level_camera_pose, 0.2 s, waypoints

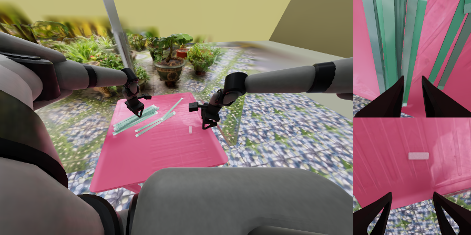R 149 399 341, -18 98 2, 10 0 99, 67. L -234 436 436, 0 100 0, 75 0 -67, 29. Base. Camera 500, 1 73 69, 100 -1 0
R537600335482598502510500599067 L441609359500600500575500433029 B500500500

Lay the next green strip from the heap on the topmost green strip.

R538600335482598502510500600068 L428609355500600500575500433031 B499500501
